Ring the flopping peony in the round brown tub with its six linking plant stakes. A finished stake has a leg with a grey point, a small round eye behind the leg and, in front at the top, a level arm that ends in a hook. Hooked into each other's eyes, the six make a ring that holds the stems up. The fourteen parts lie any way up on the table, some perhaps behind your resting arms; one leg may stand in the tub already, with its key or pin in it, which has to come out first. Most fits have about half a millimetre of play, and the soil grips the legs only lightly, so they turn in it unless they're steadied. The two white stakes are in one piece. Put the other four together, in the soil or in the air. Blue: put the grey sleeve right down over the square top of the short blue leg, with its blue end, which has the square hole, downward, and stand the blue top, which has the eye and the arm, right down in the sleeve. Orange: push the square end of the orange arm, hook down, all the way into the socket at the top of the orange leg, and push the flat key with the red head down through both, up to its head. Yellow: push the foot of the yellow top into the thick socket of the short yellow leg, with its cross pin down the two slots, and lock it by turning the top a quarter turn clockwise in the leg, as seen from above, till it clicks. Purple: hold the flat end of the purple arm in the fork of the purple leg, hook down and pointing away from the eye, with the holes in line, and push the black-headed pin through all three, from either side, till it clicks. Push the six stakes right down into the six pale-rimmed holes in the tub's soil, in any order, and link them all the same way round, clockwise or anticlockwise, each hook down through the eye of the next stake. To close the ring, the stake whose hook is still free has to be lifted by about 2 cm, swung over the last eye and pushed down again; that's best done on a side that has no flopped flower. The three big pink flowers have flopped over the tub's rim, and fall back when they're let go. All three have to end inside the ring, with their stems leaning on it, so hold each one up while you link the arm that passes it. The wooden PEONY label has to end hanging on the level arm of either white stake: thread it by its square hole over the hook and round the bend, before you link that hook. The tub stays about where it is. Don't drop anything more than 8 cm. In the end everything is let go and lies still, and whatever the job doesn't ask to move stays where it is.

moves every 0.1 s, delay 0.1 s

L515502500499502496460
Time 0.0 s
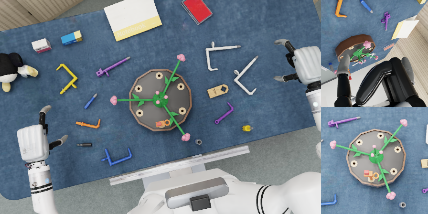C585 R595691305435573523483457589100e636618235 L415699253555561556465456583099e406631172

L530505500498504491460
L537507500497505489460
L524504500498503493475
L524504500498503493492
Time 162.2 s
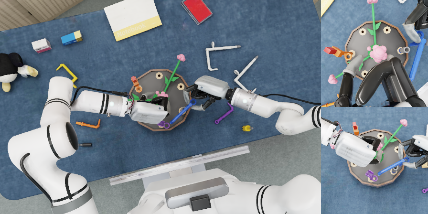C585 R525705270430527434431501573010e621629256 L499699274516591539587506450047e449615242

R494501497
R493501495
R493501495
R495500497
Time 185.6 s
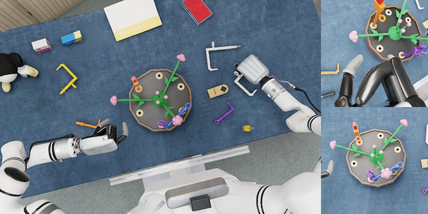C585 R589749311493600502427493568010e623654244 L462703254529581550595479479048e415637215

R502470503
R502482502
R502493503
R501498502
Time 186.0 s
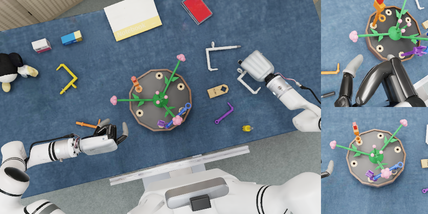C585 R590741312492600502427493568010e627645245 L462703254529581550595479479048e415637215

R501498502
R501498502
R501498502
R501498502
R500498502
hold
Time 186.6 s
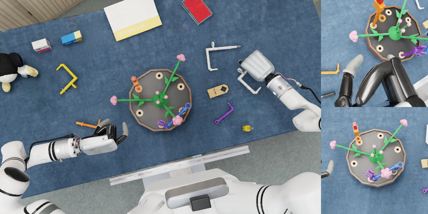C585 R590741312493600502427493568010e627645245 L462703254529581550595479479048e415637215

hold
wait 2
R486495499497498502495 L503495502496499496474
R472489498494496505495 L506490505492498493474
R466487498493494506495 L508487507492497492490
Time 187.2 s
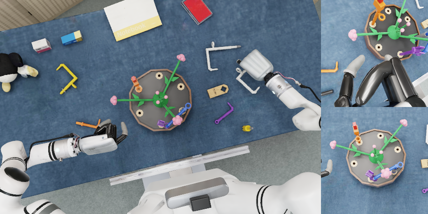C585 R586739312490599499426493567010e627643246 L462702254531583546595475481032e415637215

R479492498495496503495 L506490505495498495500
R479493497495496502495 L505490505495498495500
R473492497493496504495 L507488505493498493500
R466488498493494505495 L509486506493497492500
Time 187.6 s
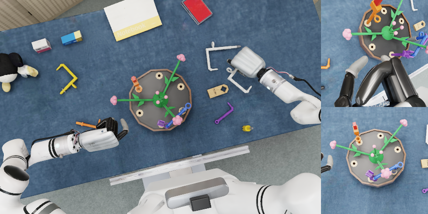C585 R575734311483598490423493563010e624638251 L465698256537584539593465488026e416635216

R479493498496496502495 L506490505495498494500
R480493497496496502495 L505491505495498495500e497498496
R473491496493496504495 L507489506493498493500e497497496
R466487498493494504495 L507488506492498492500
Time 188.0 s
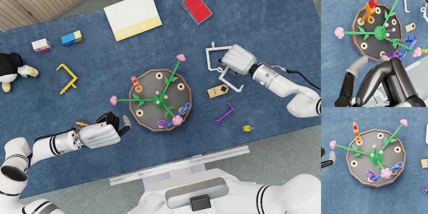C585 R564730310478596481420494559010e621634255 L468694258544584532589455494026e415634216

R479493498495496502495 L505491505495498495500
R481493497496496502495 L506490505495498495500
R475490494493496503495 L507489505492498493500
R468485494493495503495 L508487507492497492500
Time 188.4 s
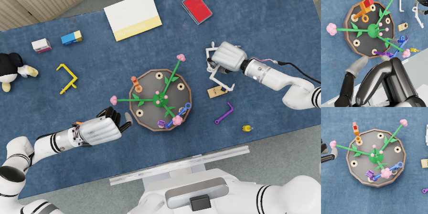C585 R553726309474592471417494555010e616630259 L470690260551582524585447502026e415633216

R480491496496497501495 L505491505495498495500
R482491494495497501495 L505492505495498495500
R477487491492497501495 L507491505493498493500e498497497
R471483491493496501495 L508489507492497493500e498497497
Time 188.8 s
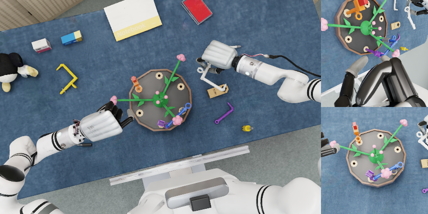C585 R542721307472588461415496552010e612626263 L473686262558579518579440510026e415632217

R482490493495498500495 L504493505495498496500
R484490492495498500495 L504494505494498495500
R479485488492499500495 L507493505492497493500
R474480487492498500495 L508491506492497492500
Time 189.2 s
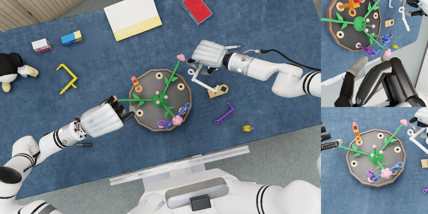C585 R533715303472583452413499549010e607620266 L475683264564576511573435520026e415631216

R484488492495498499495 L505494505495498495500
R485488492496498499495 L505495505495498495500
R481486487493499499495 L507495505492498493500
R474480486492498499495 L508494507491497492500
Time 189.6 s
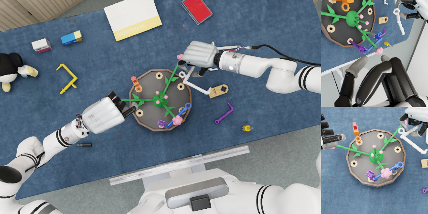C585 R524708298473578444412503547010e601613267 L478680265571570506566431529026e415630217

R484488491495498499495 L506496505495498495500
R485488492496498499495 L506497504495498495500
R481485488493499499495 L508496505492498493500
R474480486493497499495 L508496506491498492500
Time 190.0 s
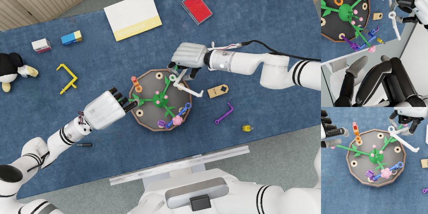C585 R516701293474572436411508545010e594607268 L480679267577564502559429538025e416630217

R486489491496498499495 L505497505494498495500
R486489493497498499495 L506498504494498495500
R481485489493499499495 L507497505493498493500
R477482489494497499495 L508498506493498493500
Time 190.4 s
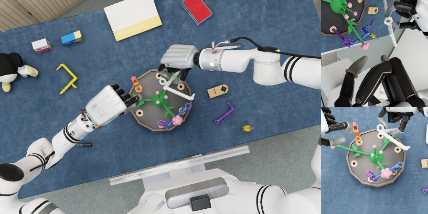C585 R507695288475565428411513543010e587601267 L483677269582557498551428547025e416631218

R484487493496498499495 L506499504494498495500
R494495497 L508498506491497492500
L511497508487496489500
R502502501 L508498506492497493500
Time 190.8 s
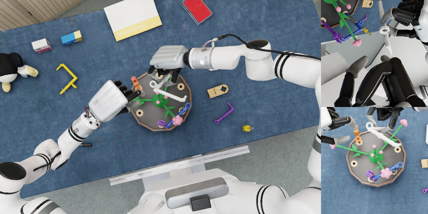C585 R501690285477562425410515540010e580597266 L486676272588547494541430558025e417632219

R501502501 L507498505493498494500
L508498506491498492500
L509498506492498493500
L505499503496498496500
